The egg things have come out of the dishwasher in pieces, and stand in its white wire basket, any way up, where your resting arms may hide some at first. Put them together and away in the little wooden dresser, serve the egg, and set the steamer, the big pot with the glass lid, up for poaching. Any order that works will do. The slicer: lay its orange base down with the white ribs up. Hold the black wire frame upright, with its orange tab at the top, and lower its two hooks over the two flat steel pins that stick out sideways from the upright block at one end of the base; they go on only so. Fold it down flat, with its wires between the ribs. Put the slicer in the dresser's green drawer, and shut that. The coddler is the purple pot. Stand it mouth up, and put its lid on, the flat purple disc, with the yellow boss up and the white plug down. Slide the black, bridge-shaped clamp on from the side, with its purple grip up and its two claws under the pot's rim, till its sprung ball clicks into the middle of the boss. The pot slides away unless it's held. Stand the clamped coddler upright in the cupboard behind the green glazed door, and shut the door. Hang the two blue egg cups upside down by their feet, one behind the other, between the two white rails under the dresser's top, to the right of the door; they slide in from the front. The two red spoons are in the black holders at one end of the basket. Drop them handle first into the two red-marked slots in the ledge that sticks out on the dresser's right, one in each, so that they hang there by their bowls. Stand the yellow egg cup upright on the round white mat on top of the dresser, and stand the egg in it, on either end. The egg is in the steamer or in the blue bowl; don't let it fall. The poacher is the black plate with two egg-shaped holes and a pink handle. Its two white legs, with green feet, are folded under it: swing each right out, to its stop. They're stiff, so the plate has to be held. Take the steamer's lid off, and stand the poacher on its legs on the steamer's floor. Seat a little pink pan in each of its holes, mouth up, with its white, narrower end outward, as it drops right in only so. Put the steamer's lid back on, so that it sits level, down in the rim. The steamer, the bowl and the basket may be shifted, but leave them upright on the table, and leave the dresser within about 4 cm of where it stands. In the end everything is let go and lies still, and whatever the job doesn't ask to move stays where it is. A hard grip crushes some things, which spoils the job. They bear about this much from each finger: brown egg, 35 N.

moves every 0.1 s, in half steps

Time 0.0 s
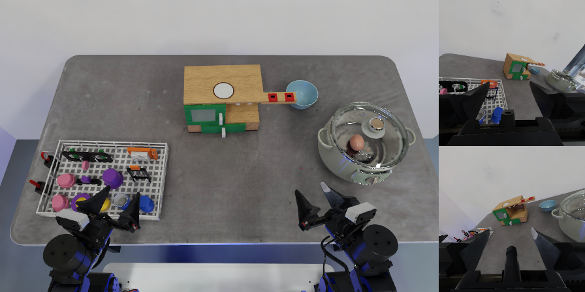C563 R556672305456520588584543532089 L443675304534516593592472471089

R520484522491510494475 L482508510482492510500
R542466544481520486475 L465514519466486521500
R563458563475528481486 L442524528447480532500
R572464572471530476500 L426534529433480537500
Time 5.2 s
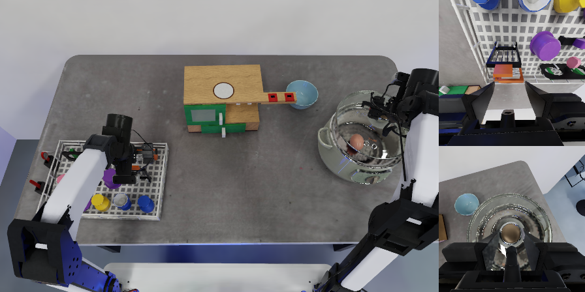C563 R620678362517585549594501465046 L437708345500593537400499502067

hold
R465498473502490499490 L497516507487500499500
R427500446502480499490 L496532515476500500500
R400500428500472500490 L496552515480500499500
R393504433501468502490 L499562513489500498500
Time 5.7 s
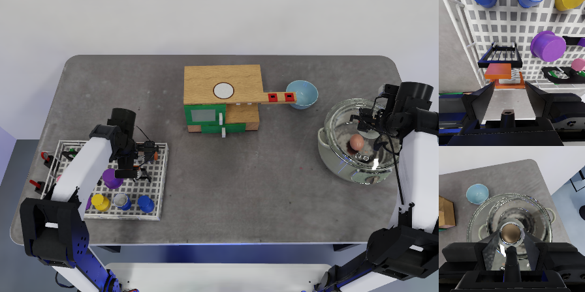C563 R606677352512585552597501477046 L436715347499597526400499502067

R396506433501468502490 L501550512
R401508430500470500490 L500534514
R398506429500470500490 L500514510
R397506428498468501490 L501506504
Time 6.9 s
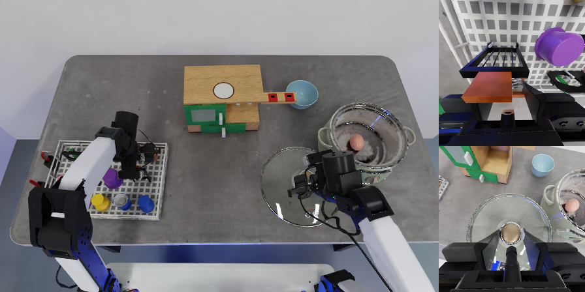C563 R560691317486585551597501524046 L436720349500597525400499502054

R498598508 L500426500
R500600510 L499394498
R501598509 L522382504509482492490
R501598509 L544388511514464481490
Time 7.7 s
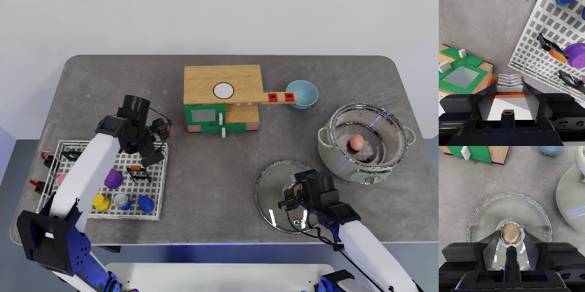C563 R560718318486584553597501524046 L454697353511590542411528463054

R502528499 L592522514518436439490
R501530497 L593516509518438434490
R502524496 L592508500516442428490
R503518493 L592504493513444423490
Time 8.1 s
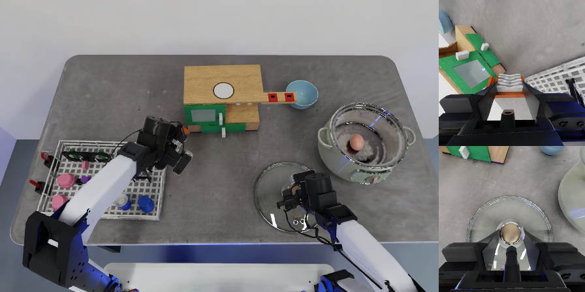C563 R560720319486583554597501524046 L470705351525580555446558439054

R503514491494500499519 L590500482508448419490
R503514491494502499519 L589494475504450417490
R503514491494500499517 L583490465497456415490
R505522482489500498500 L576484459495458411490
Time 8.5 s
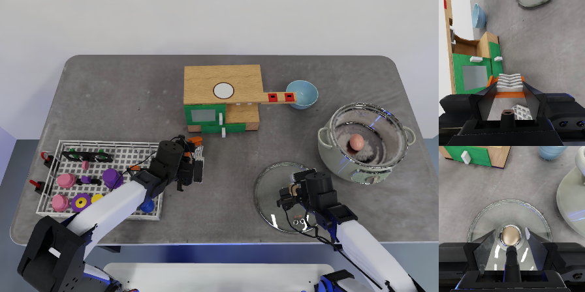C563 R560719321485581556597501524063 L484709343541566563497570429054

R506496477489500498500 L567480449488462409490
R506464477492500498500 L564474441484466406490
R505426482 L559478438479472405490
R504412481 L555482435476476405490
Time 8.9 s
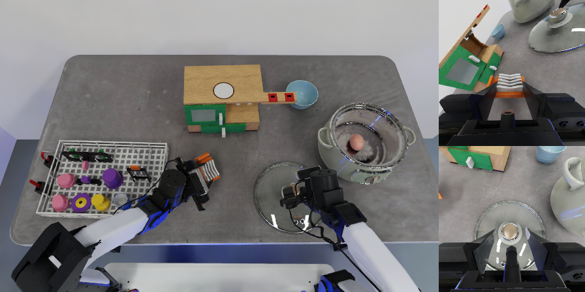C563 R560709318486582555597501523063 L494711329558549565544548424054

R504432478 L547512438472480410490
R504456478493500497500 L544540441471484413490
R503486483493500497500 L529534451476490429490
R502498492 L517504461485492443490
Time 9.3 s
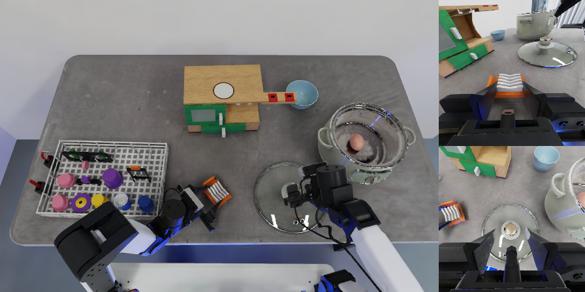C563 R561701316485583554597501524063 L500723317570535562563509423054

R502504496 L511476488498494462490
R502504496 L508474497502498479490
R502502496 L503474505506498488490
R502502496 L502482503504498492490
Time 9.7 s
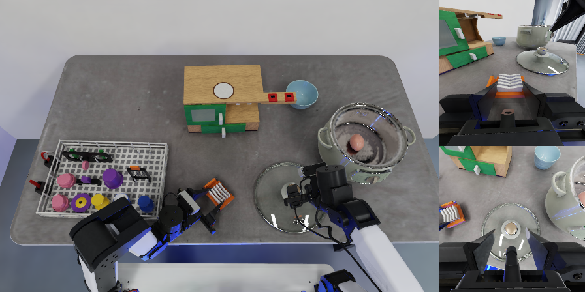C563 R561701316486584553597501524063 L501722316573529562565502424054

L502484503504498495490
L502484503504498495490
L501486502
L501490502
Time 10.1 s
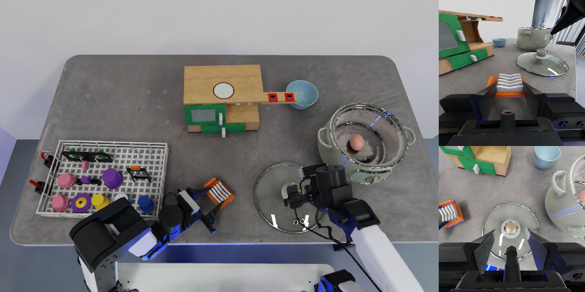C563 R561701316486584553597501524063 L501721316573527563565501424054

L500494500
hold
hold
hold
hold
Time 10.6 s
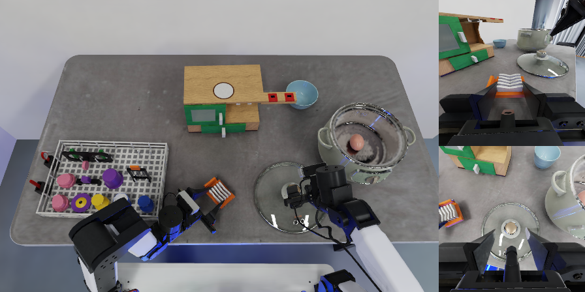C563 R561701316486584553597501524063 L501720316573526563565501424054

R489496527503502501473 L500520500
R477492552506504498473 L500540500497502502490
R455490587511508498484 L500542500
R442488606513512498500 L500528500
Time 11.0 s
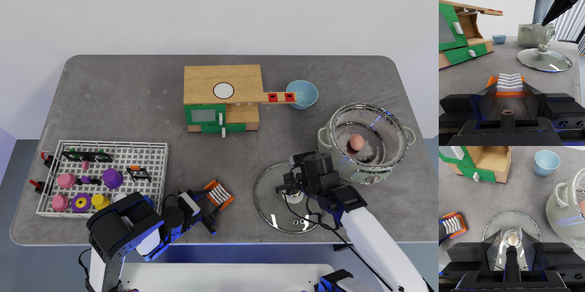C563 R555700326489583555598499521037 L501726316572528563565501424054

R426496612517512500500 L500512500
R418502610517514500500 L500506500
R408514602518514502500 L499506498500500500514
R402522597519514504500 L499506498500500500512
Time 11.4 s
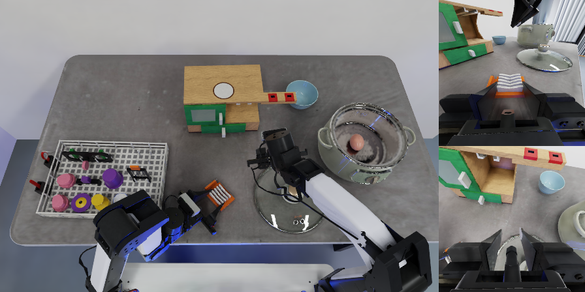C563 R538702346493577564599497515037 L501726316573526563565501424060

R394532585521514505500 L499506498498500501511
R387538580519514506500 L498512497
R386548564519512506500 L489486491
R390552552518512509500 L481456486
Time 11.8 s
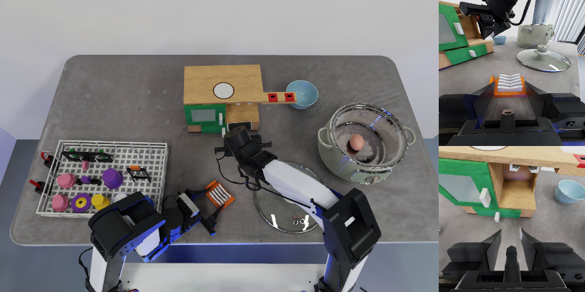C563 R516710359495569572600499508037 L500724315573527563565501424065

R421544533515510507500 L483432504492498503500
R449530521511508505500 L483434521483496507500
R480514514507506503500 L470432520472494509461
R496508508 L458432510466492511461
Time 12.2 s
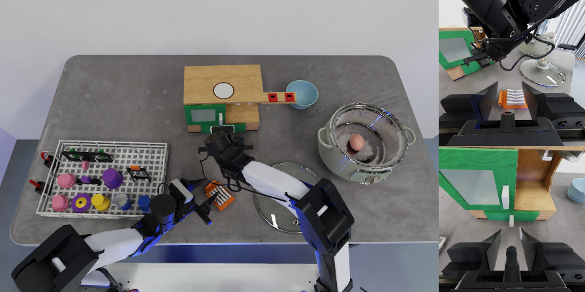C563 R506715363495565576600502505037 L496706319570531564568496427043

R502506503 L444440497461490510474
R502508503 L434452489456488511494
R502508503 L428476494448484509500
R503506501 L429492503442480508500
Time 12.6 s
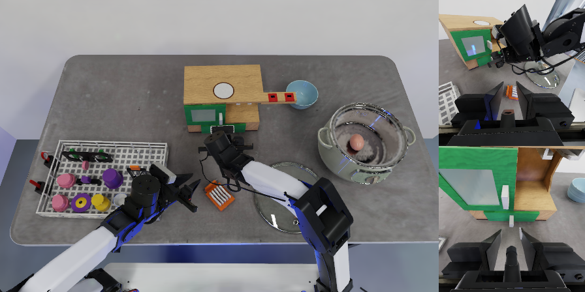C563 R506715363495564576600501505037 L484695320562550560576481437027

L430510512436474503500
L430516519433470498500
L428516516431466492500
L429508510432464489500
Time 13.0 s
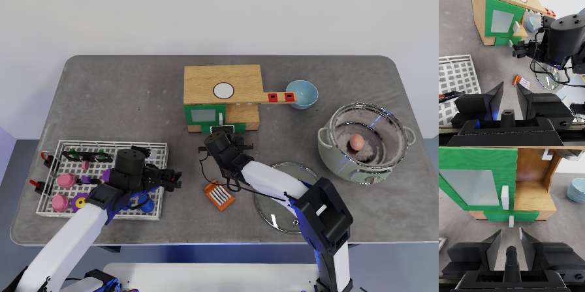C563 R506715363495564576600501505037 L470697325552571547585459467027

L431496502431462484500
L430490497431460482500
L433482490431456477500
L434476485431454474500
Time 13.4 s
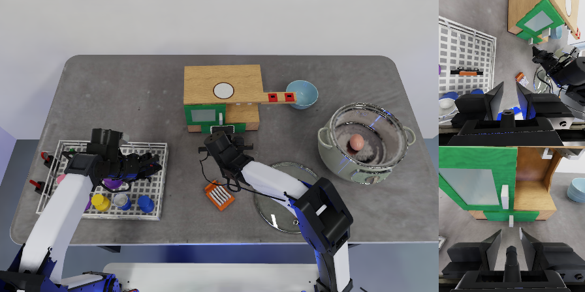C563 R506715363496564576600501505037 L456694326551581529582444512027

L437466483434450470500
L439460479435448469500
L442450479436446467500
L444446478436446464500
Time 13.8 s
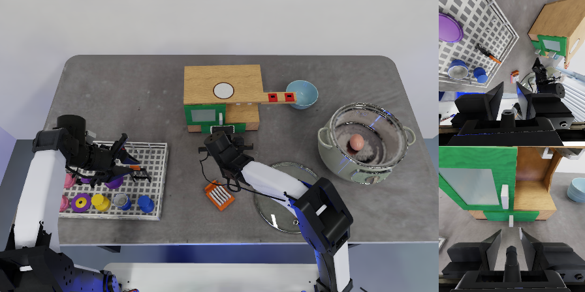C563 R506715363496564576600501505037 L444687325559579517558444559027

L448456487437446461500
L450472498437448458500
L450522520442452458500
L452564536444454458500
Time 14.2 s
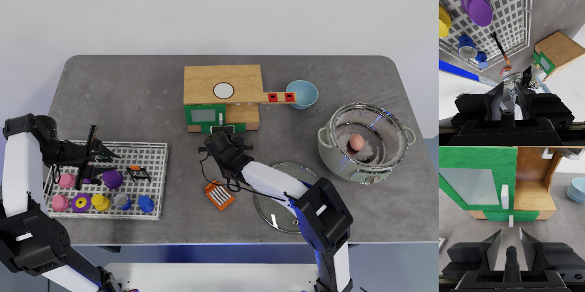C563 R506715363496564576600501505037 L433687327573567512521462590027

L463574535456466467500
L475560527469476476500
L489526512484488487500
L497506502493494493500
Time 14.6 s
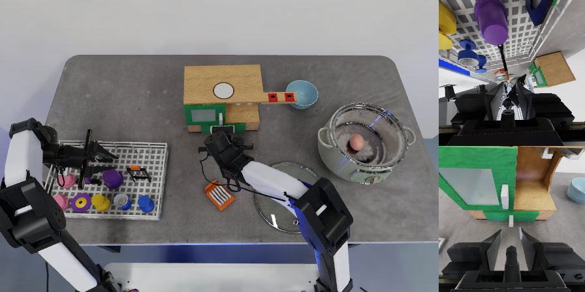C563 R506715363496564576600501505037 L428697332579560511504477597027

L503494498
L503494498
L501494497
L502494496
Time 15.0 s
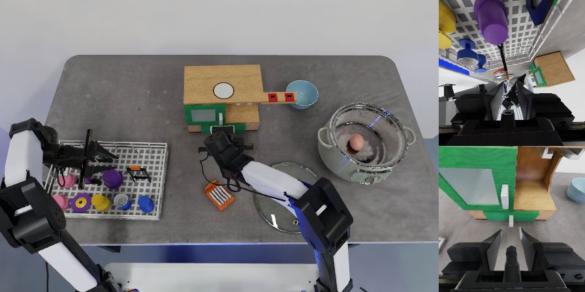C563 R506715363496564576600501505037 L428697332580559511503477597027

L502494496
L502496499
hold
hold
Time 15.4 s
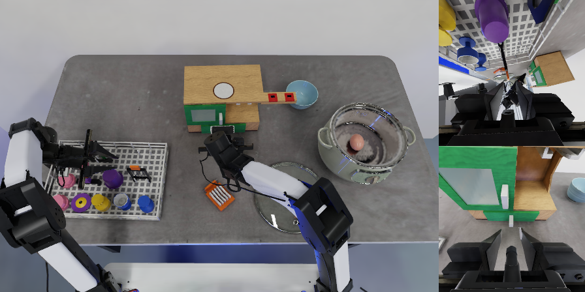C563 R506715363496564576600501505037 L428697332580559511503478598027

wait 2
R499516520
R500532542
R497542553
R496538554
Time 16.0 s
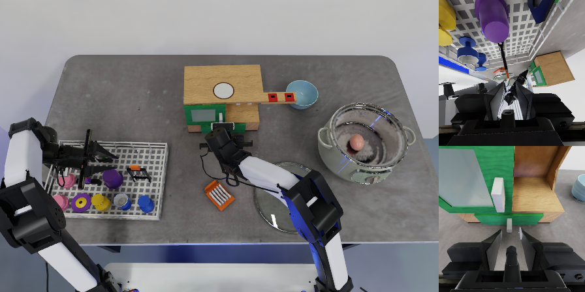C563 R507722370497565576600501503037 L428696332580559511503478598027

R492524537
R493516525
R494506512
R493502505
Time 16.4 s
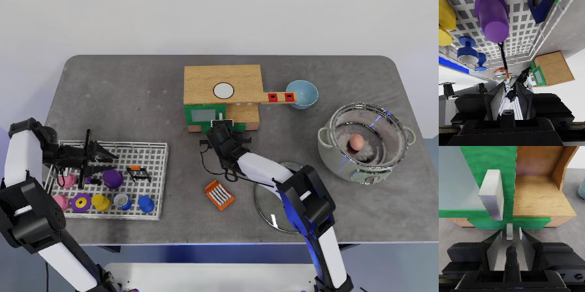C563 R506725374497564576600501503037 L428696332580559511503478598027

R494498502500498500463
R494498502500498500463
R497500502500498500478
R500500500500500500489
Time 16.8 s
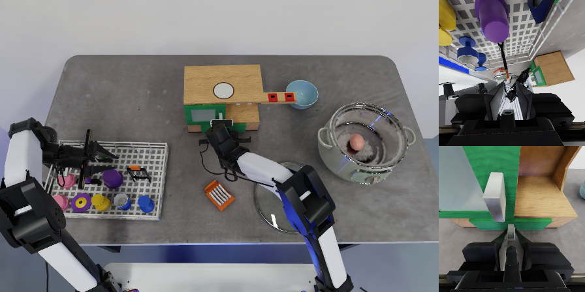C563 R506725374496564576600501504012 L428696332580559511503478598027

R500500500500500500489
R500502500500500500489
L522516500486498500500
L543530499473496499500
L558540499468496500500
L556542500470494502500
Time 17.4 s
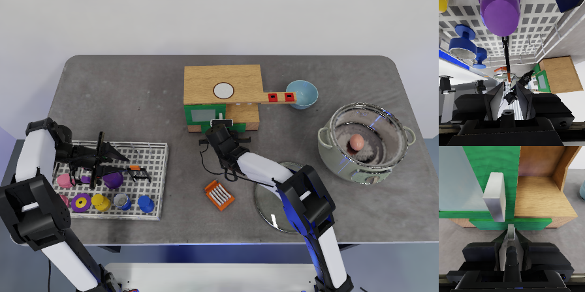C563 R506725374496564576600501504012 L436701331581559504501492600027

R501502477 L540534502480496502500
R500502454 L526524502489498502500
R505502426 L510514500
R506502413 L504508499
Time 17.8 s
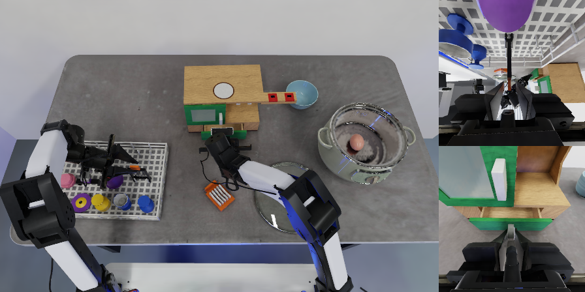C563 R506725365496564577600501504012 L441705332580560501500499600027

R505504409 L502504499500500500474
R505504409 L500504500500500500474
R505504412 L500502500500500500487
R505504412
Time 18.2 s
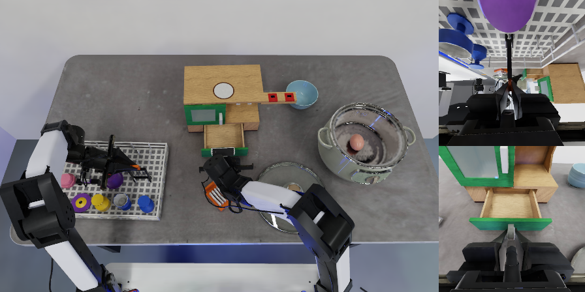C563 R507725349496563577600501504012 L441705331581559501500499600006

R504502432
R502502450
R502502467 L500486500
R502502474 L500468500503500501496
